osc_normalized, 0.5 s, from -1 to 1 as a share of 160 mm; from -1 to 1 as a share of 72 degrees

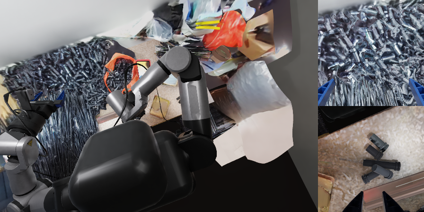R 229 -19 79, 0 0 -100, 36 93 0, 25. L 436 310 232, 77 -24 -59, -29 -96 0, 102. Camera 102 -119 875, 15 -5 -99, -35 -94 -1

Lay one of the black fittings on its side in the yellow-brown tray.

[-0.029, 0.025, 0.005, -0.003, 0.000, -0.012, 0.51, 0.000, 0.000, 0.000, 0.000, 0.000, 0.000, -1.00]
